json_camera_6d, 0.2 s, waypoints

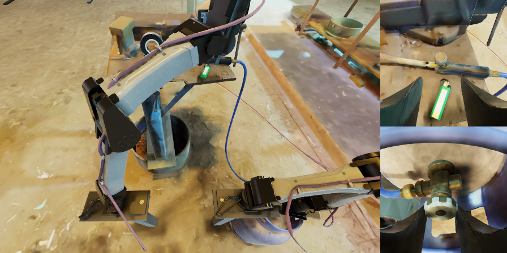R 427 392 773, -3 58 81, -21 79 -57, 37. L 68 -291 526, -3 -67 74, 100 -1 3, 50. Camera 1352, 1 -58 -81
{"right": {"position": [0.427, 0.392, 0.773], "rotation": [0.978, 0.185, -0.095, -0.206, 0.793, -0.573], "gripper": 0.037}, "left": {"position": [0.068, -0.291, 0.526], "rotation": [0.011, -0.744, -0.669, 0.999, -0.015, 0.032], "gripper": 0.050}}

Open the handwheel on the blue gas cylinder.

{"right": {"position": [0.431, 0.395, 0.776], "rotation": [0.999, 0.039, 0.010, -0.025, 0.811, -0.584], "gripper": 0.030}, "left": {"position": [0.068, -0.291, 0.526], "rotation": [0.010, -0.743, -0.669, 0.999, -0.015, 0.032], "gripper": 0.051}}
